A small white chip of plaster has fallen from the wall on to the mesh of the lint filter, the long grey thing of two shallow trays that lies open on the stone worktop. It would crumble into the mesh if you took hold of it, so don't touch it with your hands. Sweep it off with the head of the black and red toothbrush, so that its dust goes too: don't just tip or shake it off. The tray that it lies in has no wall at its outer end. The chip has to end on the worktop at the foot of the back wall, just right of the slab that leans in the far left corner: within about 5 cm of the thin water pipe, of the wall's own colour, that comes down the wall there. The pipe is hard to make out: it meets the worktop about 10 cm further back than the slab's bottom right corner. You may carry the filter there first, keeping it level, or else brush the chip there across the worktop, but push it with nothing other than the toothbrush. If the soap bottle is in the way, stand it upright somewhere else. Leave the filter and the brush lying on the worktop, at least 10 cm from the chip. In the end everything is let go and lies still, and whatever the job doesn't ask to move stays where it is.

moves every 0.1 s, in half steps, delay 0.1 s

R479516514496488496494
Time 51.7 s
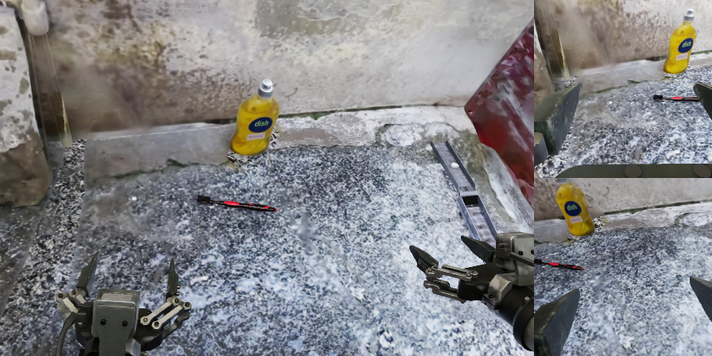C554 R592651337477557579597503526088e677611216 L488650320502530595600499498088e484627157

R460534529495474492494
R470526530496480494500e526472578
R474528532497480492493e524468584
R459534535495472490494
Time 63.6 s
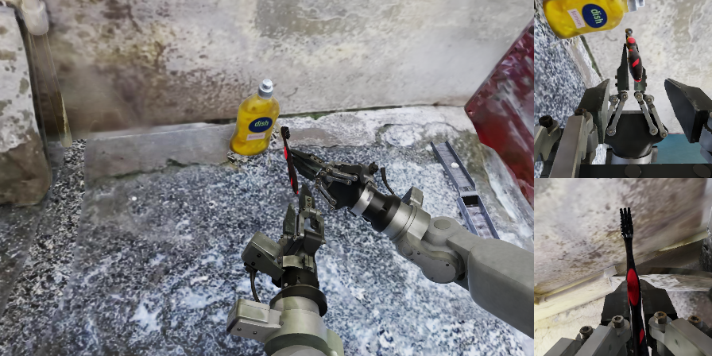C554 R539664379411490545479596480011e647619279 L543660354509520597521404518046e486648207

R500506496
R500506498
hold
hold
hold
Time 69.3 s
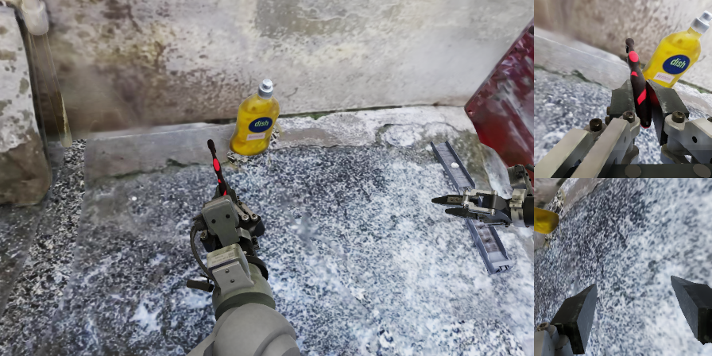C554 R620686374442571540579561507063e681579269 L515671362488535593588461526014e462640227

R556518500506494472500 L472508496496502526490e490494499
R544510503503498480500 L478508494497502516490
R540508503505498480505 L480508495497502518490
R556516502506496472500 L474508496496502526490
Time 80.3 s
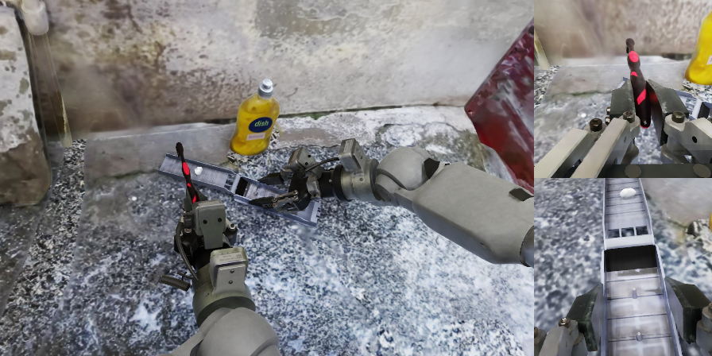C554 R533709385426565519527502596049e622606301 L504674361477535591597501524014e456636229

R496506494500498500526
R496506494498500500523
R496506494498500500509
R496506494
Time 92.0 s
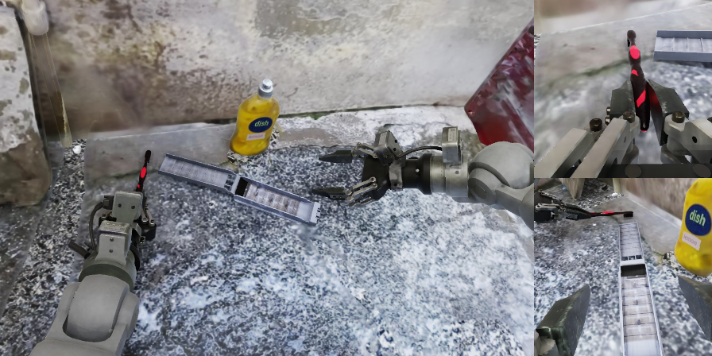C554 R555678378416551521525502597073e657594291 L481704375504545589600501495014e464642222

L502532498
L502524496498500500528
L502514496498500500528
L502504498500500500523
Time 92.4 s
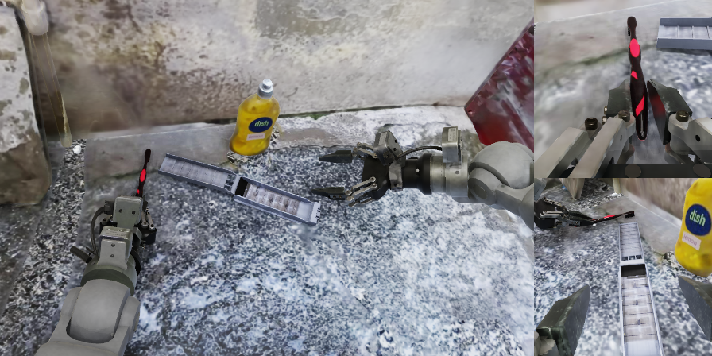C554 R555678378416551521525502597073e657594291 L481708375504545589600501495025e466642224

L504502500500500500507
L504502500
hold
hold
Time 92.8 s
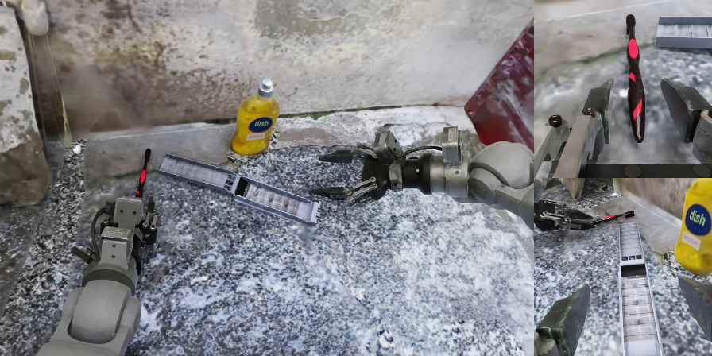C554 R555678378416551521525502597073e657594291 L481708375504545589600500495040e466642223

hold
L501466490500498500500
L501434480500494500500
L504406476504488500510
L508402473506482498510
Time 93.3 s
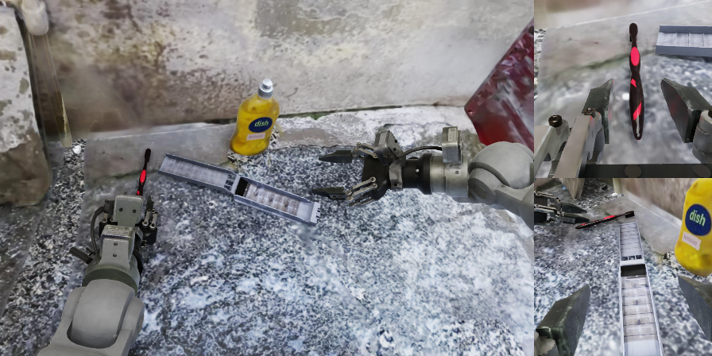C554 R555678378416551521525502597073e657594291 L481701372500547589600502499041e465642219

L512402467508478499518
L513402463508474499513
L514438477504486498508
L510472495
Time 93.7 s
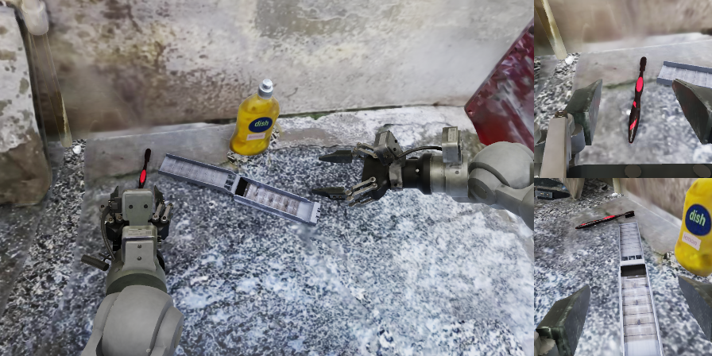C554 R555678378416551521525502597073e657594291 L482684366486543589599502515059e468644211

L494494500
L496498500
L496498500
L496500500
hold
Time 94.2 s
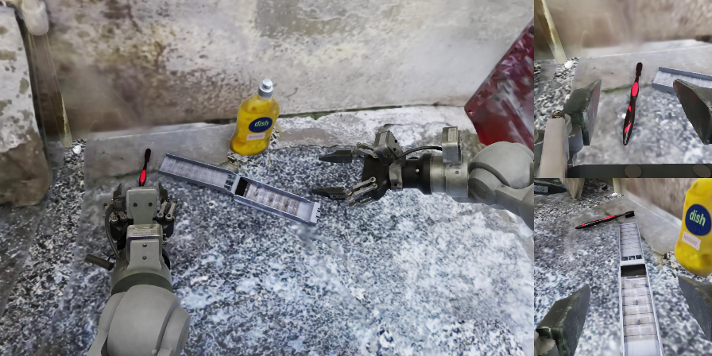C554 R555678378416551521525502597073e657594291 L483682365485543589599501515060e469644210

hold
hold
hold
hold
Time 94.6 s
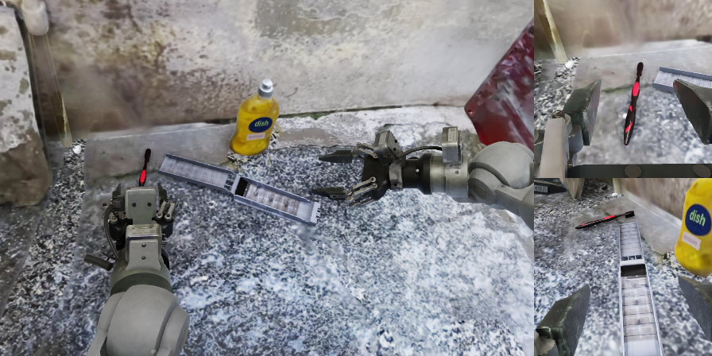C554 R555678378416551521525502597073e657594291 L482682365485543589599501516060e469644210

hold
hold
hold
hold
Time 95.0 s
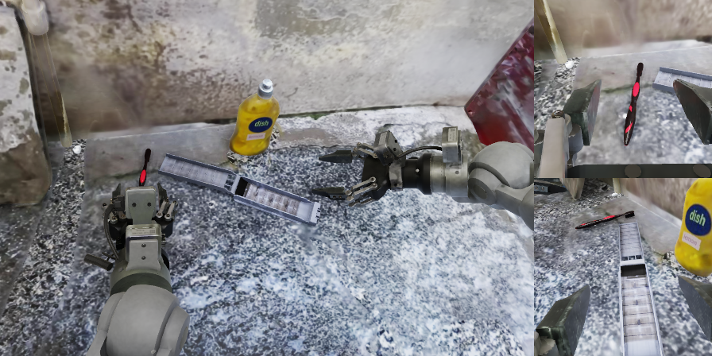C554 R555678378416551521525502597073e657594291 L482682365485543589599501516060e469644210

hold
hold
hold
hold
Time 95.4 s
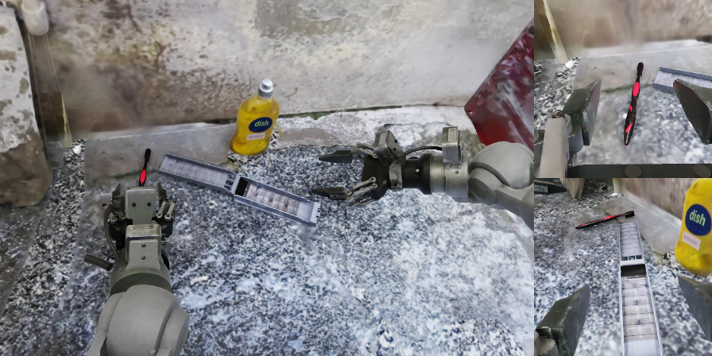C554 R555678378416551521525502597073e657594291 L482682365485543589599501516060e469644210

done
